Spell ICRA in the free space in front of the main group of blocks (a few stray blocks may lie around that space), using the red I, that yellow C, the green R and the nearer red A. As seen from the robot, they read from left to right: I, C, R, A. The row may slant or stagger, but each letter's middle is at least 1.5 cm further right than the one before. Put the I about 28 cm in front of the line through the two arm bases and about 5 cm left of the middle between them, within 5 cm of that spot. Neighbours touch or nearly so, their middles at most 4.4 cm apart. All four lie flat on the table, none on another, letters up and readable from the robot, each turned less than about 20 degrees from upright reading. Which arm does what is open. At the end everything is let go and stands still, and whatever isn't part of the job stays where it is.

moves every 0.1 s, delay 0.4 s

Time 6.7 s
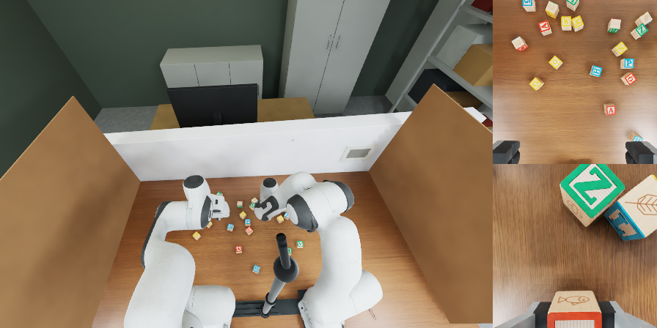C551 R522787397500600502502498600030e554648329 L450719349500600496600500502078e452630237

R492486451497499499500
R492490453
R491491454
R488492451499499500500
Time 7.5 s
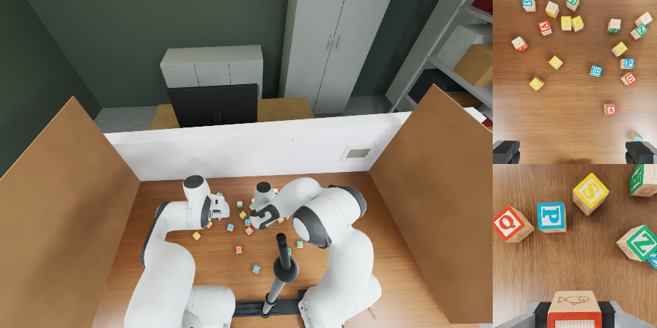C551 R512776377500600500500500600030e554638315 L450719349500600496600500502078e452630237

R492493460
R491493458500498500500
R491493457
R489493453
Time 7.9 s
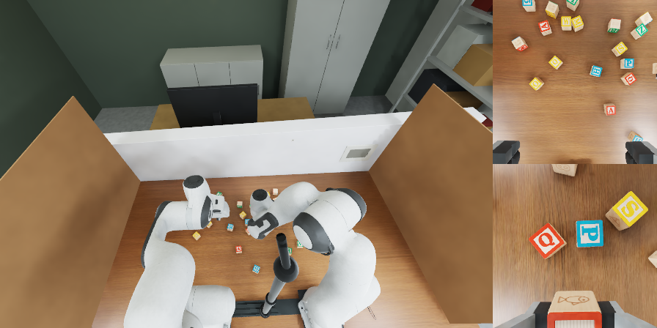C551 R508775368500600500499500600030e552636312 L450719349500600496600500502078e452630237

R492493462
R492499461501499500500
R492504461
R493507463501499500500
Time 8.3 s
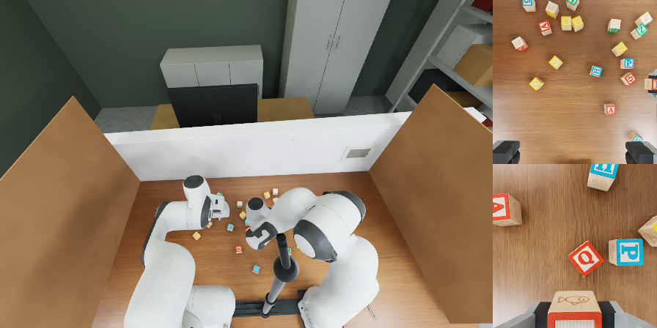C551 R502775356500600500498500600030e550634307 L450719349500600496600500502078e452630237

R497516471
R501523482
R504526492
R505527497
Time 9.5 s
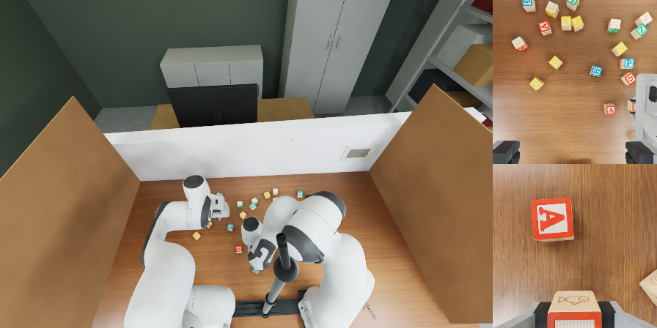C551 R498787340500600501496499600030e541639309 L450719349500600496600500502078e452630237

R500509500
R500507500
R500504500
R500502500
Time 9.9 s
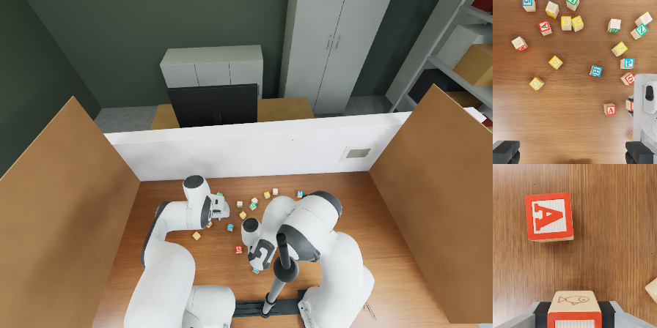C551 R497789341500600501496499600030e539641310 L450719349500600496600500502078e452630237

hold
hold
R501500500500499500529
R500500500500499500529
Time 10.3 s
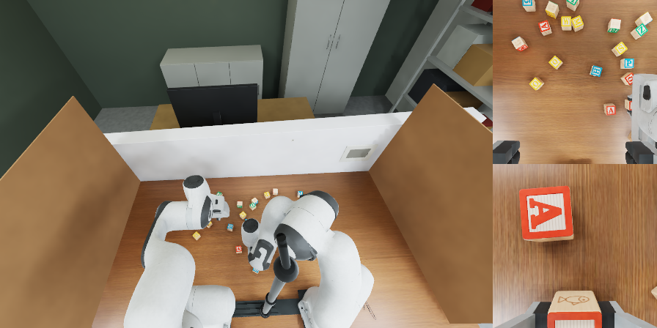C551 R497791340500600500496500600030e538642311 L450719349500600496600500502078e452630237

R500498500500500500519
R501497500
R501493500
R501490500
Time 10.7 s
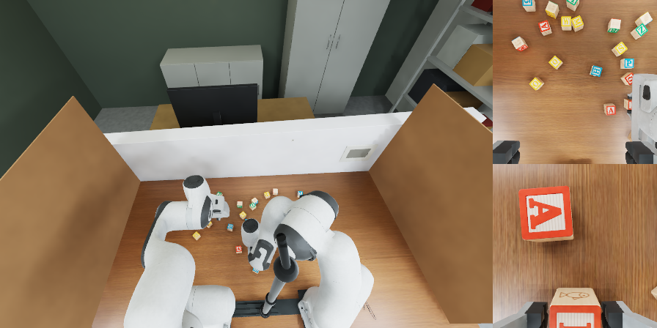C551 R497791340500600501496499600049e538642311 L450719349500600496600500502078e452630237

R501480500
R501470500
R510455503
R520444507
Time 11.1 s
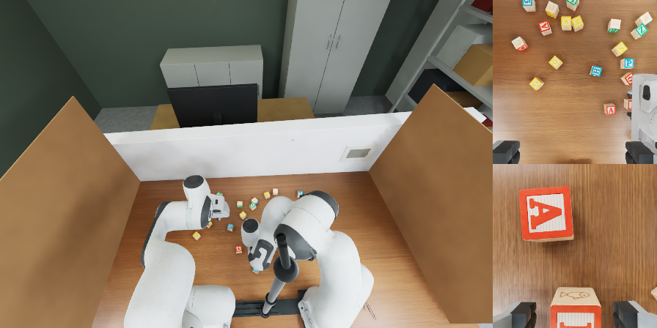C551 R497791341500600501496499600056e539641311 L450719349500600496600500502078e452630237

R541450517499501498500
R559459525499501498500
R572474529498502498500
R576485529498502498500
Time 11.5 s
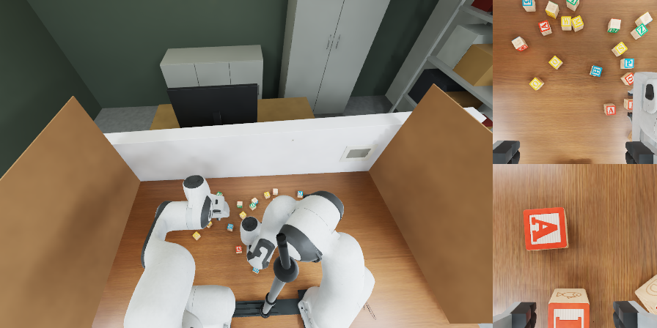C551 R496784343498600501497499600056e544638308 L450719349500600496600500502078e452630237

R574492528
R571494528498501499500
R569494529
R568494530498501500500
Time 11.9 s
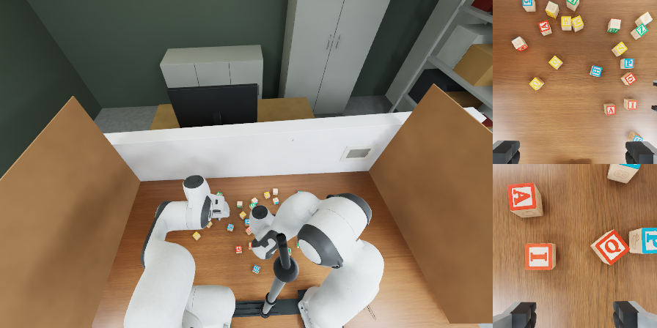C551 R512775353499600502500498600056e555632305 L450719349500600496600500502078e452630237

R567494531
R566494532498501500500
R565494534
R564496535497501500500
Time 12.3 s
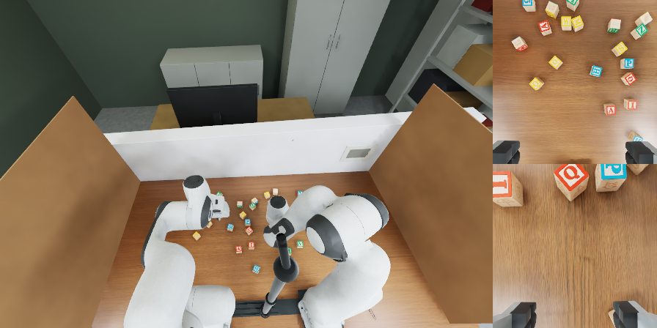C551 R533775364500600502502498600056e562631307 L450719349500600496600500502078e452630237

R558500532497501501500
R552504530497500501500
R538510521497500501500
R525514515496499501500
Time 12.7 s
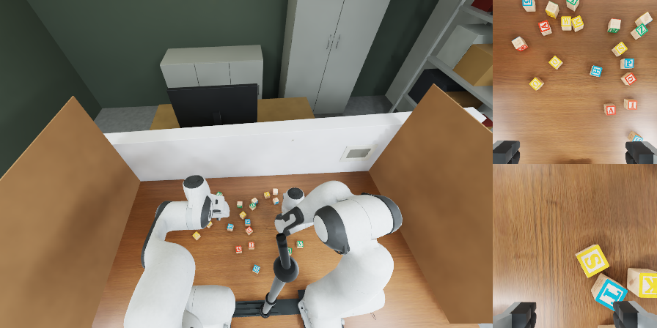C551 R554773375501600503505497600056e569631309 L450719349500600496600500502078e452630237

R512512507496499501500
R504508503496499501500
R500503500497499502500
R500500499498499502500
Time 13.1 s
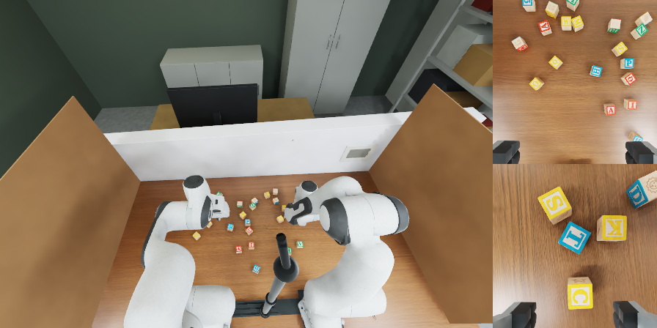C551 R569774383501600503507496600056e573633313 L450719349500600496600500502078e452630237

R500499498498499502500
R500498498498499501500
R500498498
R500498498
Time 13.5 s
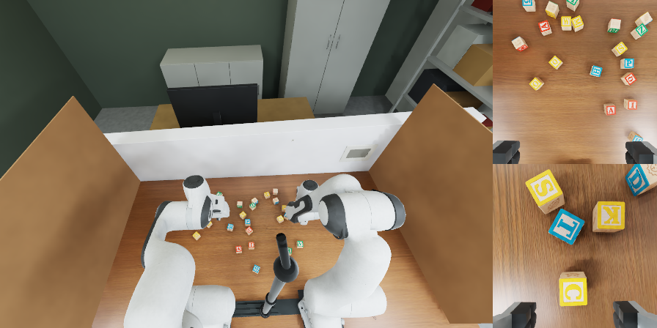C551 R569777384501600502507498600056e574635316 L450719349500600496600500502078e452630237

R500498498
R500498499
R500498499
R500498499
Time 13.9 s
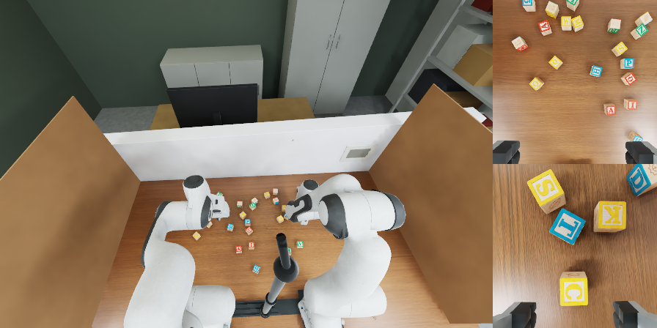C551 R570777384501600501506499600056e574635316 L450719349500600496600500502078e452630237

R500498499
R500498499
hold
hold
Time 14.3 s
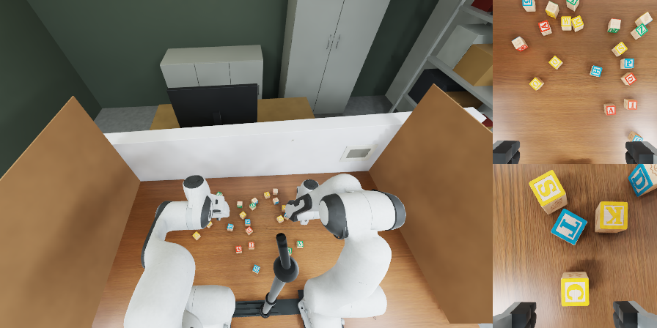C551 R570777384500600500506499600056e574635316 L450719349500600496600500502078e452630237

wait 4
R500513499
R500522500
R500524501500499500500
R500529503
R501529505
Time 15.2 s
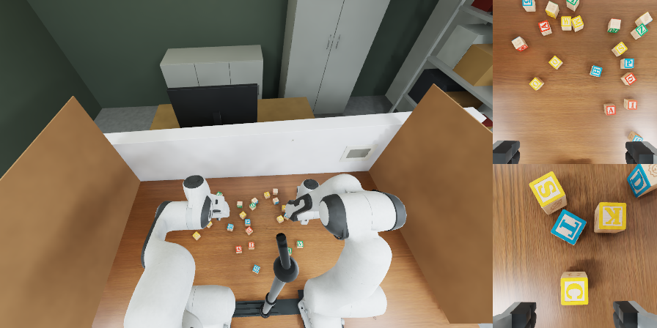C551 R570776384500600500506500600056e574635316 L450719349500600496600500502078e452630237

R501529507
R501524509
R502522510
R502520510
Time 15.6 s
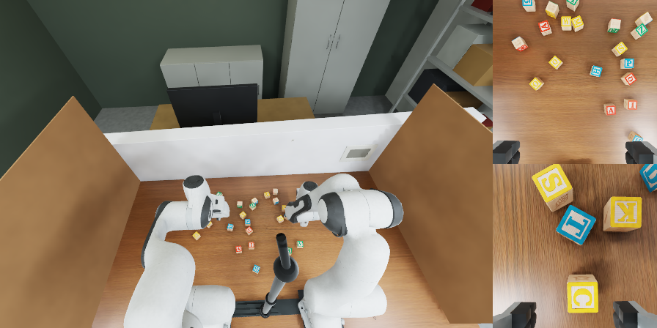C551 R569781382500600499506501600056e574637319 L450719349500600496600500502078e452630237

R502519510
R502519509
R502518509
R501518509
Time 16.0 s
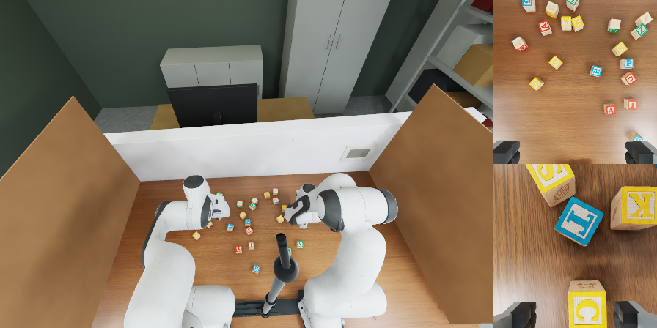C551 R569786381499600498506502600056e574640323 L450719349500600496600500502078e452630237

R501515509502498499500
R501513509502498499500
R501511509502498499500
R501509508503498499500
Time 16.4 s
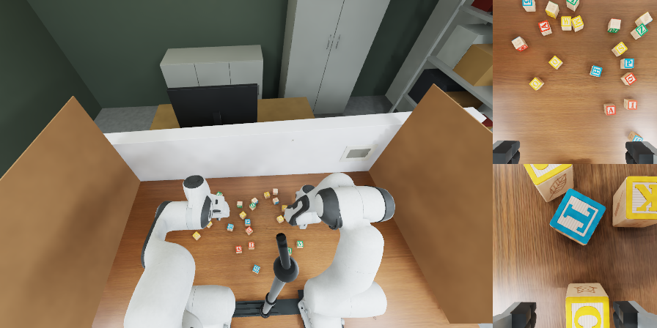C551 R569788382499600498506502600056e574641325 L450719349500600496600500502078e452630237

R501509508503498499495
R501509507503498499495
R501509506502499499491
R501507504501500499491
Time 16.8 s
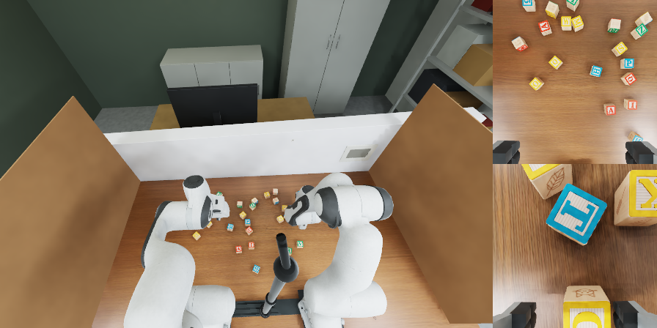C551 R569789382499600498506502600056e574642326 L450719349500600496600500502078e452630237

R500504503500501500491
R499500502500501500491
R499498501500501500491
R499497500500501500491
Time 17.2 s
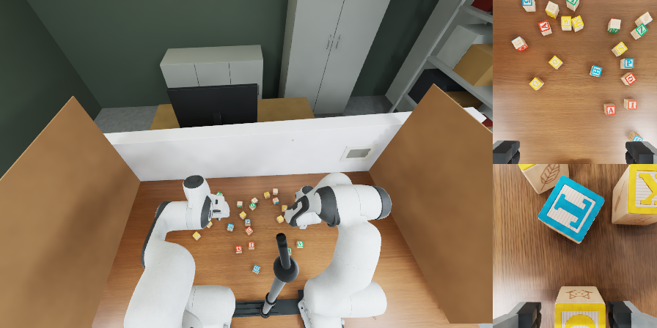C551 R570791383500600500504500600033e574644328 L450719349500600496600500502078e452630237

R499498499500501500495
R500498498500500500495
R500498498500500500495
R500498498500500500506
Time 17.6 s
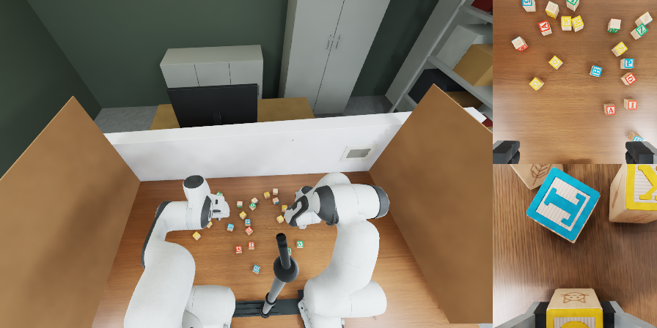C551 R570792384500600500504500600029e574645329 L450719349500600496600500502078e452630237

R500498498
R500498498
R500498498
R500498498
R500498498
R500498498
R500498499
R500498499
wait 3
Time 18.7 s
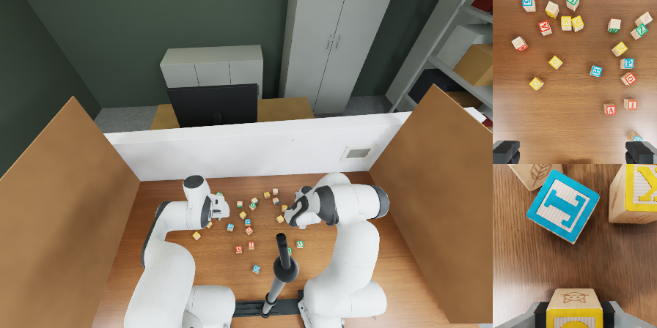C551 R570792384500600500504500600029e574644328 L450719349500600496600500502078e452630237

hold
hold
R500495500
R500489500
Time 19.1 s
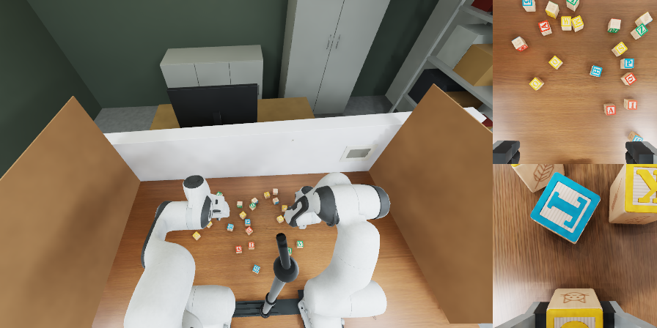C551 R570791384500600501504499600030e574644327 L450719349500600496600500502078e452630237

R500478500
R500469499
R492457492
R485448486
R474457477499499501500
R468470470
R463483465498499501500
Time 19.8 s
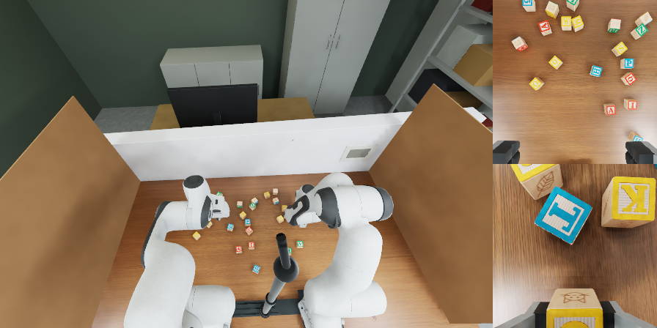C551 R569785385500600502504498600030e574640322 L450719349500600496600500502078e452630237

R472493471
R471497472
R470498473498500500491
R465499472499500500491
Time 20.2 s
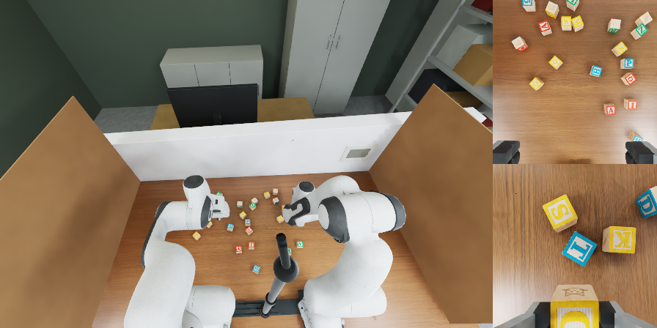C551 R562775380500600502502498600030e572633313 L450719349500600496600500502078e452630237

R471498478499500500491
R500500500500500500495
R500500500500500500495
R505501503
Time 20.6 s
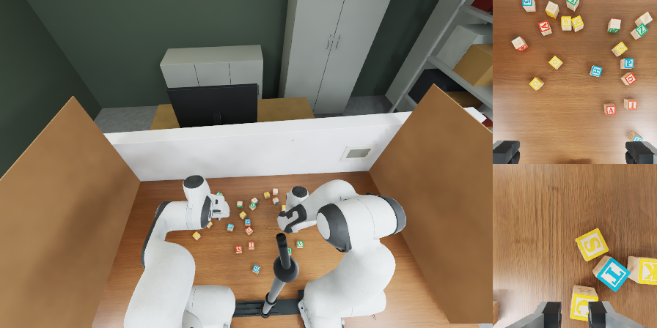C551 R551774371500600500501500600005e569631308 L450719349500600496600500502078e452630237

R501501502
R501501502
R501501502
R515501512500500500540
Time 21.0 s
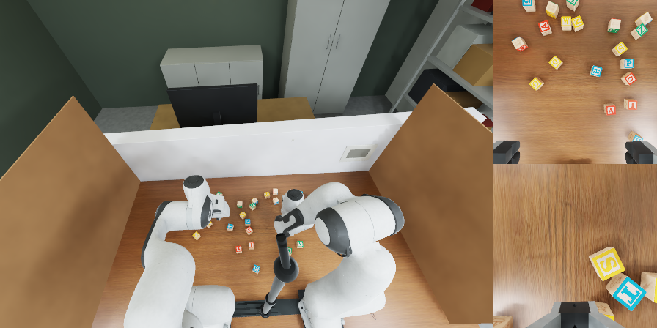C551 R548774368501600500501500600000e568630307 L450719349500600496600500502078e452630237

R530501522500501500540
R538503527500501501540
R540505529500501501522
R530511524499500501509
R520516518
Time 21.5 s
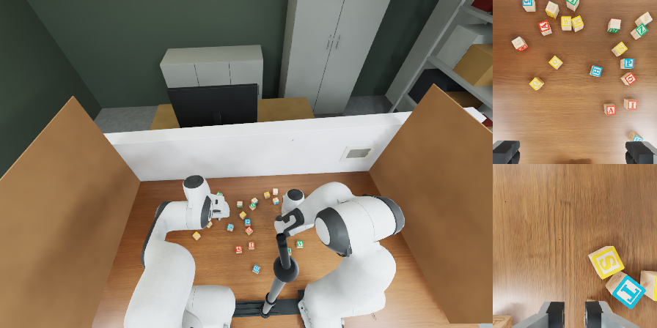C551 R550774369501600500503500600036e569630307 L450719349500600496600500502078e452630237

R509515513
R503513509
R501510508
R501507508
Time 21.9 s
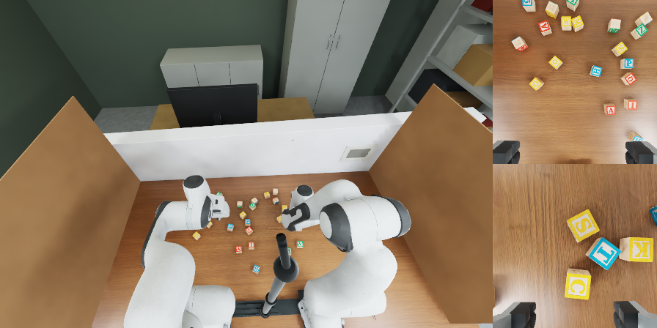C551 R560773375501600502505498600057e571631308 L450719349500600496600500502078e452630237

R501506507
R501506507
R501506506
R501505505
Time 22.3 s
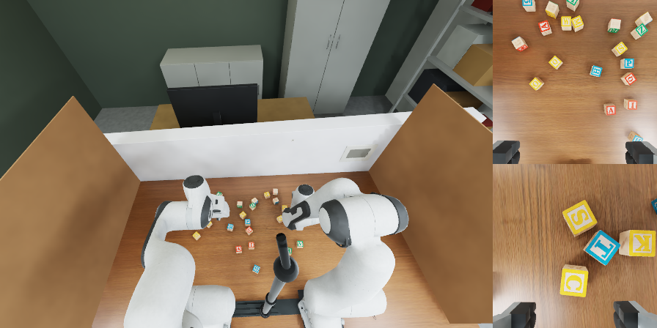C551 R562775376500600500505500600057e572632311 L450719349500600496600500502078e452630237

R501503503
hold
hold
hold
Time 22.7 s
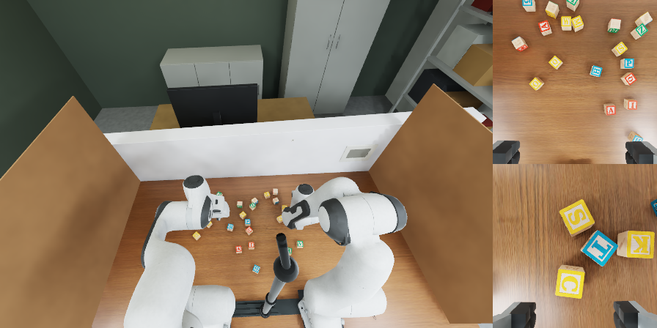C551 R562776377500600500503500600057e572633312 L450719349500600496600500502078e452630237

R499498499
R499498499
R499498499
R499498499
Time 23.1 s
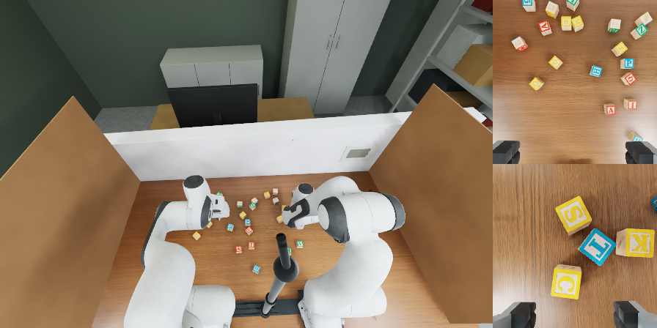C551 R562777378500600500503500600057e572634314 L450719349500600496600500502078e452630237

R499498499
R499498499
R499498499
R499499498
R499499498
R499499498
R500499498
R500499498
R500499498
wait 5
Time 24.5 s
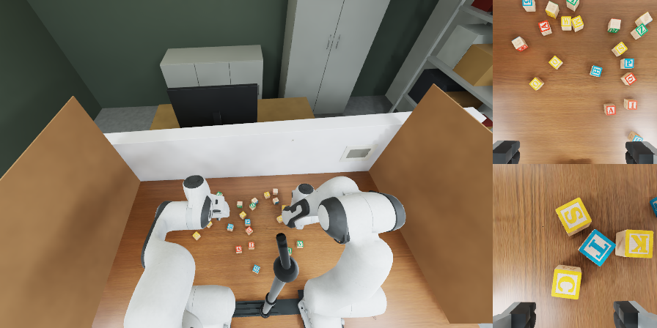C551 R562777377500600500503500600057e572633313 L450719349500600496600500502078e452630237

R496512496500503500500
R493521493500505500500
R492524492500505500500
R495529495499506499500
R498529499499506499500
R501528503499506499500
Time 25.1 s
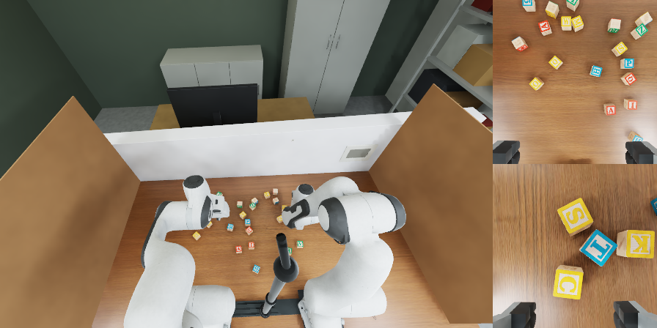C551 R561777376499600501504499600057e572634314 L450719349500600496600500502078e452630237

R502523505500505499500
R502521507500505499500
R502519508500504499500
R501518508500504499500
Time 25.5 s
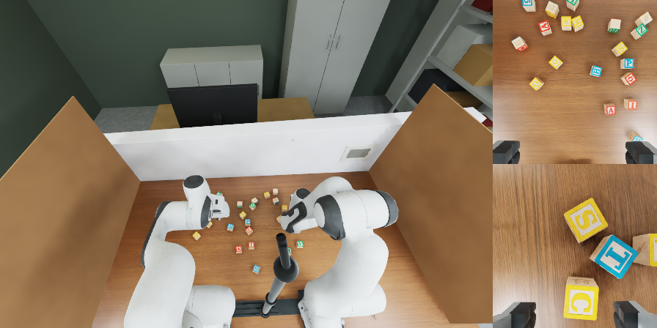C551 R559783374499600500509500600057e570636318 L450719349500600496600500502078e452630237

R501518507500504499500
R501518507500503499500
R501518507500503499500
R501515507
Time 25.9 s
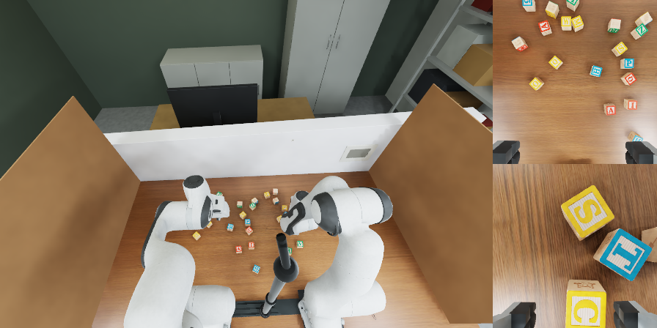C551 R560787373499600500512500599057e570639321 L450719349500600496600500502078e452630237

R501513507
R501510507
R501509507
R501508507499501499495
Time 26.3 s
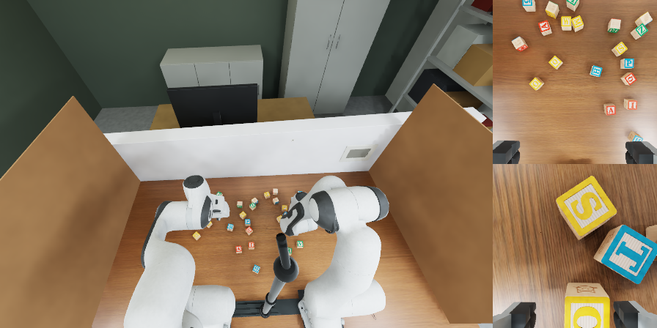C551 R560789373499600501514500599057e569640323 L450719349500600496600500502078e452630237

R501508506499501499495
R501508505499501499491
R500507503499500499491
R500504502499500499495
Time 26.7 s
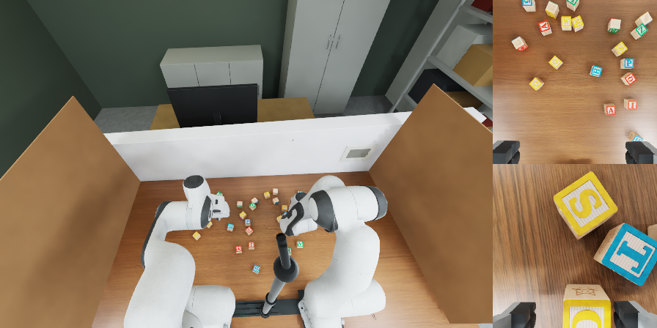C551 R560790374499600501515499599054e569641324 L450719349500600496600500502078e452630237

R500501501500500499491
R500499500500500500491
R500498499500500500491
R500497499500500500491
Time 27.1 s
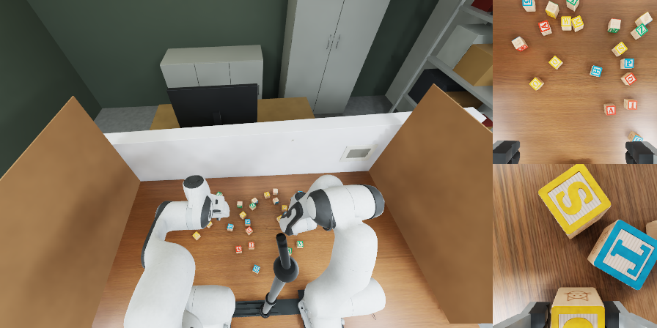C551 R560792375500600500516500599041e569642326 L450719349500600496600500502078e452630237

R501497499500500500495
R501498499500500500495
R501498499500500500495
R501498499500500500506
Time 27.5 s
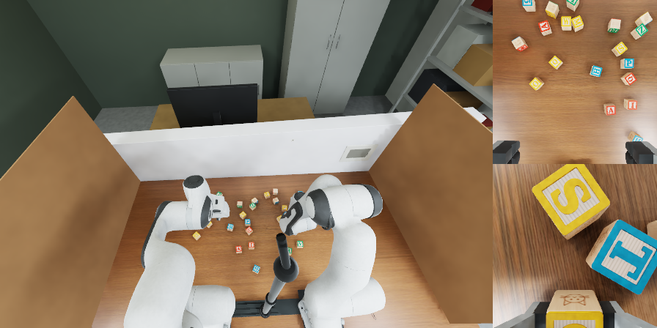C551 R560792375500600500516500599030e568643327 L450719349500600496600500502078e452630237

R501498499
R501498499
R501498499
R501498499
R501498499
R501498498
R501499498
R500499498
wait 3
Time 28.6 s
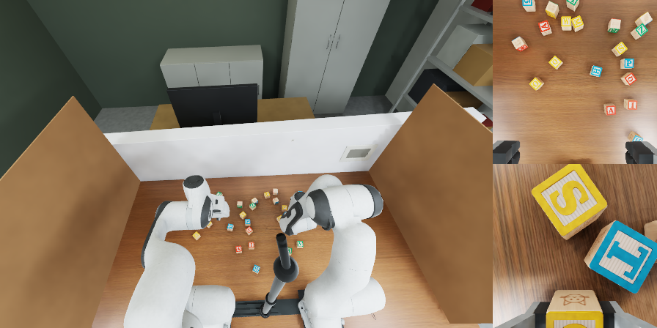C551 R560792376500600500516499599030e568643326 L450719349500600496600500502078e452630237

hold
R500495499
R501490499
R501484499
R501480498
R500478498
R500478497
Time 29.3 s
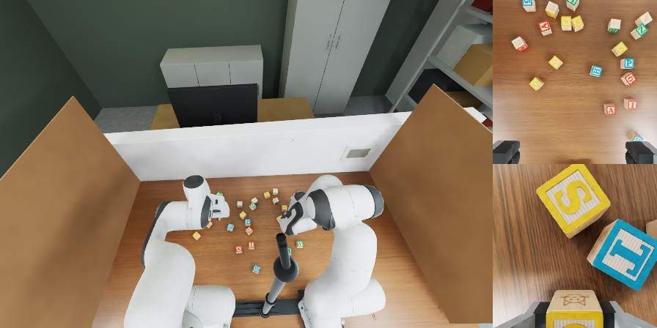C551 R560791375500600500516500599030e569642325 L450719349500600496600500502078e452630237

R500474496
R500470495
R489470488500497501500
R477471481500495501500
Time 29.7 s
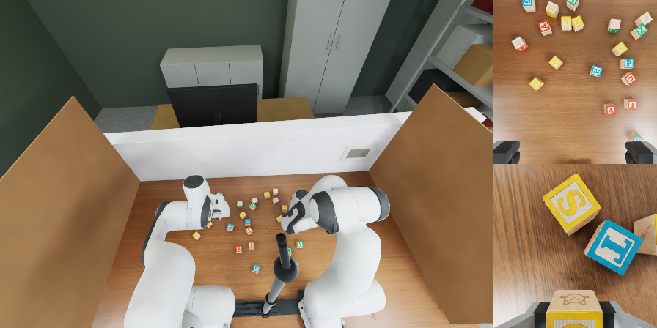C551 R561786375501600500517500599030e570638320 L450719349500600496600500502078e452630237

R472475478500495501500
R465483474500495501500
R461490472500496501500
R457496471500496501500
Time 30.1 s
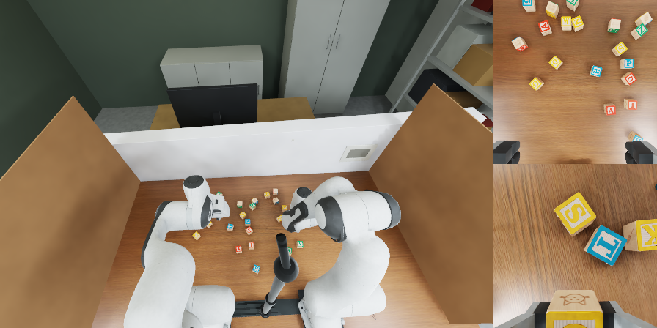C551 R560778373501600500515500599030e570633313 L450719349500600496600500502078e452630237

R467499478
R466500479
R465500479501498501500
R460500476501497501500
